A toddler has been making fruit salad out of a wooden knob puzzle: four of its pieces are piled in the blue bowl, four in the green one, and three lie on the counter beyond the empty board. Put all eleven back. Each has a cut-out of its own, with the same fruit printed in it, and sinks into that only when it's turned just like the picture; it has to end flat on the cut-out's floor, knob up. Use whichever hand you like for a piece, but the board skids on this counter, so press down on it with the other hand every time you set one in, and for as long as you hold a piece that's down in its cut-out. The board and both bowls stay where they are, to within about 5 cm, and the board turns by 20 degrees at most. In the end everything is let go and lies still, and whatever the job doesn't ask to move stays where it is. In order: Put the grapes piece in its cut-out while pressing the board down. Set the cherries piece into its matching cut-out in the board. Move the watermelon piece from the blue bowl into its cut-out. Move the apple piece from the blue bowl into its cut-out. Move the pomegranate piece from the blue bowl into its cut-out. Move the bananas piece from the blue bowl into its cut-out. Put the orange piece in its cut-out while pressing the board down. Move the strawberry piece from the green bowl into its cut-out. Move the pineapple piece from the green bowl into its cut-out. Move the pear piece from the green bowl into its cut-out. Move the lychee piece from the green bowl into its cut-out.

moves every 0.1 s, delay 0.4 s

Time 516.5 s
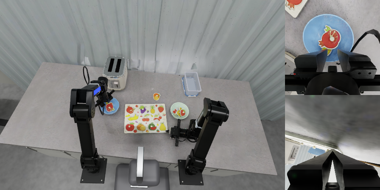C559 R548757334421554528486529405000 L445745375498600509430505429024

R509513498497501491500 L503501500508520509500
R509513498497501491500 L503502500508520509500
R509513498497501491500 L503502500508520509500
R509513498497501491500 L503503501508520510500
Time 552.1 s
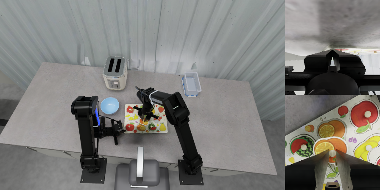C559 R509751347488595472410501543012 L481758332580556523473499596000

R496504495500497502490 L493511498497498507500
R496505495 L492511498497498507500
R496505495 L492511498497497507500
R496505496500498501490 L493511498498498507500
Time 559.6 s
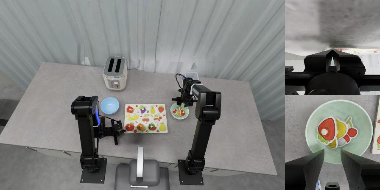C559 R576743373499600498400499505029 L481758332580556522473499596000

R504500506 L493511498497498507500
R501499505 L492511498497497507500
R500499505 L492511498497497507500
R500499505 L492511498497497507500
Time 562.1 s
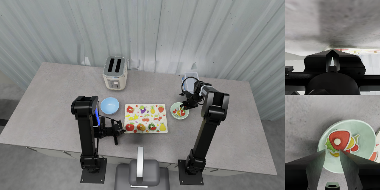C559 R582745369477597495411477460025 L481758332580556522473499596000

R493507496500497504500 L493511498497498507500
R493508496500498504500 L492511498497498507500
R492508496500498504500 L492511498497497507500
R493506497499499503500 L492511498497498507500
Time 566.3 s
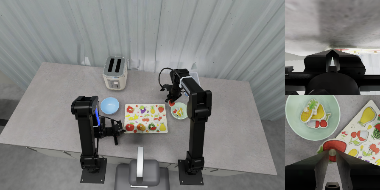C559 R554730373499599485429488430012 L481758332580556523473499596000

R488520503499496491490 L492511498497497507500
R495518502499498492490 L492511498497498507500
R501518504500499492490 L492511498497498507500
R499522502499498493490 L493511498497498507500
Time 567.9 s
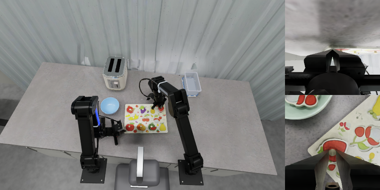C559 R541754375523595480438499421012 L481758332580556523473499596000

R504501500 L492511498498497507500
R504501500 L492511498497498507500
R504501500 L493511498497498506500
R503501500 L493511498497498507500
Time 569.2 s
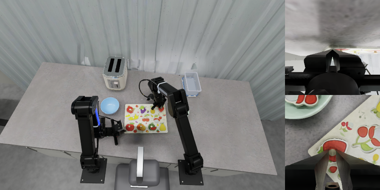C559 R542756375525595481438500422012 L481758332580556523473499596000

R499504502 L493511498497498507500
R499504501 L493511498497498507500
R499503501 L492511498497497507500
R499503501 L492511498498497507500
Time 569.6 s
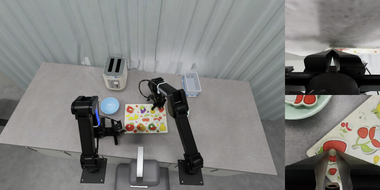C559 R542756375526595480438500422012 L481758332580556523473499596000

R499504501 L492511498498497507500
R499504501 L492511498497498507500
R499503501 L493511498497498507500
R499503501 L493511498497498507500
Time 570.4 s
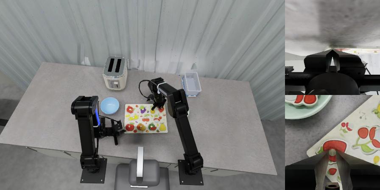C559 R542757375525595480439500421012 L481758332580556523473499596000

R498503506 L493511498497498507500
R497503507 L493511498498498507500
R498503506 L492511498498497507500
R498502504 L492511498498497507500
R499502501 L492511498497497507500
R500502499 L493511498497498507500
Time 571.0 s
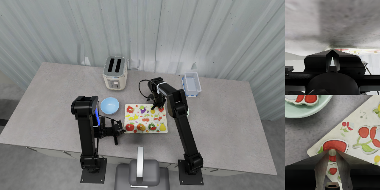C559 R542757376526594480439500421012 L481758332580556522473499596000

L493511498497498507500
L492511498497498507500
L492511498497497507500
L493511498497498507500
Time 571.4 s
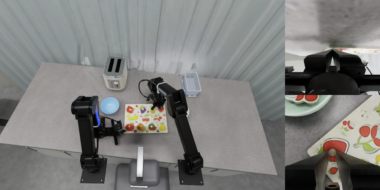C559 R542757376526595480439500421012 L481758332580556523473499596000

L493511498497498507500
L492511498497497507500
L492511498498497507500
L492511498498497507500
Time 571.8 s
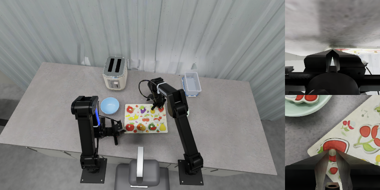C559 R542757376526595481439501421012 L481758332580556523473499596000

L492511498497498507500
L492511498497498507500
L493511498497498507500
L493511498497498507500
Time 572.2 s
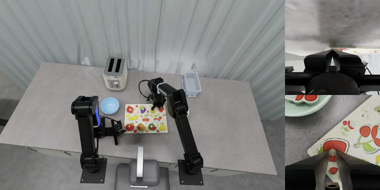C559 R542757376526595481439501421012 L481758332580556523473499596000

L492511498497497507500
R500500500499500500519 L492511498497497507500
R500499500499500500519 L492511498497497507500
R500498500500500500516 L492511498497498507500
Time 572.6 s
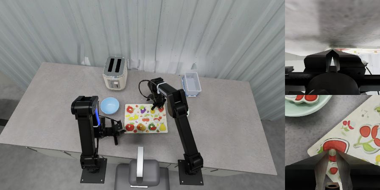C559 R542757376526595481439501421012 L481758332580556523473499596000

R499497499 L492511498497498507500
R499491499 L493511498497498507500
R499485500 L493511498498497507500
R502476500500499501500 L492511498498497507500
R505471501501498503500 L492511499498497507500
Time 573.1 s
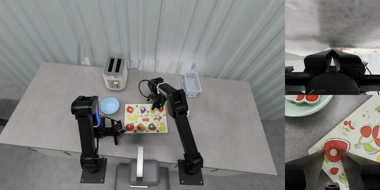C559 R542757376526595481439501421029 L481758332580556522473499596000

R518468501502493506500 L492511498497498507500
R530468498503489509500 L493511498497498507500
R536473500504487510500 L493511498497498507500
R535478503506487510500 L492511498497498507500
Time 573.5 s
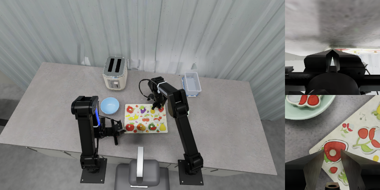C559 R543753376526595481440501420029 L481758332580556523473499596000

R526485502505488509500 L492511498497497507500
R527487502505488509500 L493511498498498507500
R529487502505487509500 L493511498498498507500
R528488502505488508500 L492511498498497507500
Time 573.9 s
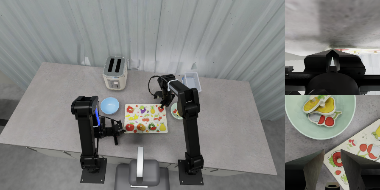C559 R554744375519597486449497414029 L481758332580556523473499596000

R524491504505489507500 L492511499498497507500
R518494504504490506500 L492511498497497507500
R515495504504492505500 L492511498497498507500
R512494503504494505500 L492511498497498507500
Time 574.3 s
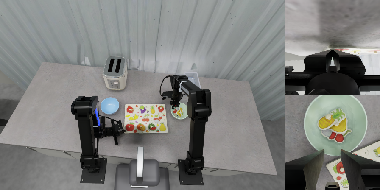C559 R567740374510599492461497408029 L481758332580556523473499596000

R509494503504495504500 L493511498497498507500
R504494503503497503500 L493511498497498507500
R502495503502498503500 L492511498497497507500
R502496503502498503500 L492511498497497507500
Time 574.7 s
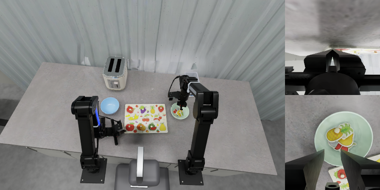C559 R575740374505600496470498405029 L481758332580556523473499596000

R505497504502498502500 L492511498497497507500
R506497504502498502500 L493511498497498507500
R505497504502498502500 L493511498497498507500
R503497503 L492511498497497507500
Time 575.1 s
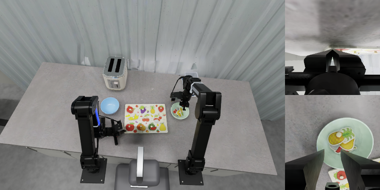C559 R577740375503600498474499404029 L481758332580556523473499596000

R499497502 L492511498498497507500
R497497502 L492511498498497507500
R497497502 L492511498497498506500
R497497502 L493511498497498506500
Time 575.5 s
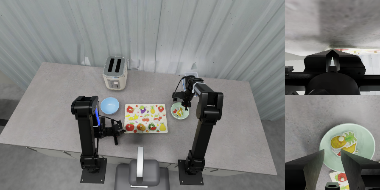C559 R580740375502600499475500403029 L481758332580556523473499596000

R497497502 L493511498497498507500
R498497502 L493511498497498507500
R499497502 L492511498497497507500
R500497502 L492511498497497507500
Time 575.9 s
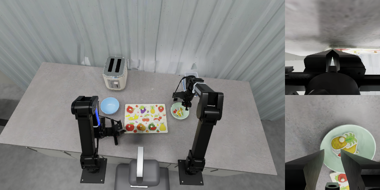C559 R580740375502600499476500403029 L481758332580556523473499596000

R500498501 L492511498498497507500
L492511498498498507500
L493511498497498507500
L493511498497498507500
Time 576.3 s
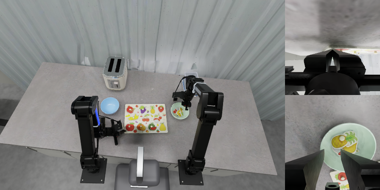C559 R580740376501600500476500403029 L481758332580556523473499596000

L492511498497498507500
L492511498497497507500
R500500500500521501495 L493511498497498507500
R500500500500543501495 L493511498498498507500
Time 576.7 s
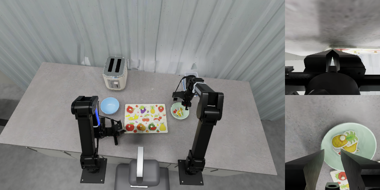C559 R580739376501600500476500403029 L481758332580556523473499596000

R500500500500557501500 L492511498497497507500
R500501499500561501500 L492511499498497507500
R501502499500562501500 L492511498497497507500
R501502499500563501500 L492511498497498507500
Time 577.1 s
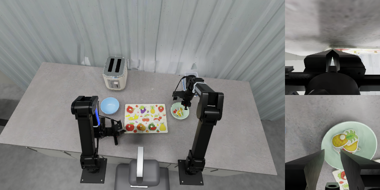C559 R580739376500600500463500407027 L481758332580556523473499596000

R501502499500563501500 L492511498497498507500
R501502500500563501500 L493511498497498507500
R502502500500563501500 L493511498498498507500
R503502500500562501500 L492511498498497507500
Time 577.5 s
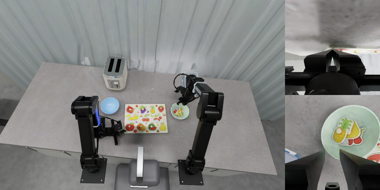C559 R580739376500600500411500454025 L481758332580556523473499596000

R503505496499548502500 L492511498498497507500
R503508492499535503500 L493511498497497507500
R504509491498526503500 L493511498497498507500
R504508494499524503500 L492511498497498507500
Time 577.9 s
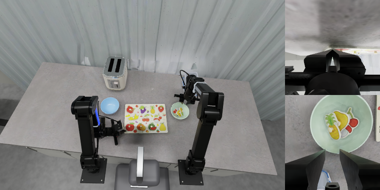C559 R579739376499600500404499527025 L481758332580556523473499596000

R505508496498523503500 L492511498497497507500
R505510495498523503500 L492511498497498507500
R505511495497522503500 L492511498497498507500
R504512494496522503500 L493511498497498507500
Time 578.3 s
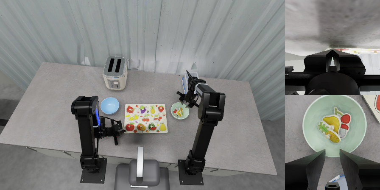C559 R579741373493600499424495565025 L481758332580556523473499596000

R503513495496522503500 L493511498498498507500
R503514495495522503500 L492511498498497507500
R503514495495522503500 L492511499498497507500
R503514495494522503500 L492511498497497507500
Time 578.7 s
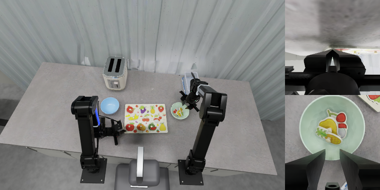C559 R580743372487599500445493583025 L481758332580556522473499596000

R502515495494522503500 L493511498497498507500
R502516495494522502500 L493511498497498507500
R502512496495515501500 L492511498497497507500
R502511496496508499500 L492511498497497507500
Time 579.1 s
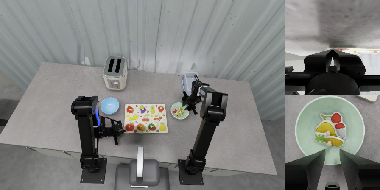C559 R579746371481598500468494595025 L481758332580556523473499596000

R501511496497504498500 L492511498497497507500
R501512497498503498500 L492511498497498507500
R500513496498503498500 L493511498497498507500
R500514495498503499500 L493511498497498507500
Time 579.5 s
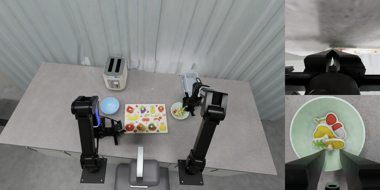C559 R579749371476597499489498599025 L481758332580556523473499596000

R500511495498502498500 L492511498497497507500
R501508496498501498500 L492511498497497507500
R502505496498501498500 L492511498497497507500
R503505496498501498500 L492511498498498507500
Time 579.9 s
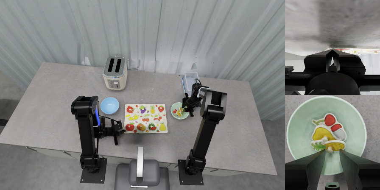C559 R578751371476597500492498600025 L481758332580556523473499596000

R503505496497501498500 L492511498498498507500
R503505496497501498500 L493511498497498507500
R503504497 L493511498497497507500
R502502499 L493511498497497507500
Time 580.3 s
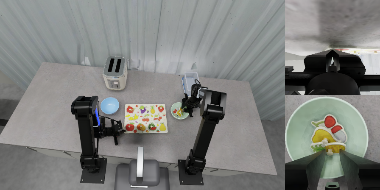C559 R578752371476597500493498600025 L481758332580556523473499596000

L492511499498497507500
L492511499498498507500
L492511499497498507500
L493511498497498507500
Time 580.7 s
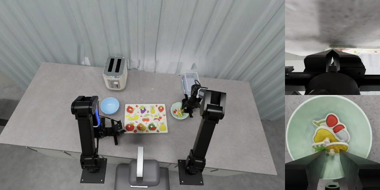C559 R578753370477597498494500600025 L481758332580556523473499596000

L492511498498498507500
L492511499498497507500
L492511498498498507500
R500500500500500500475 L493511498498498507500
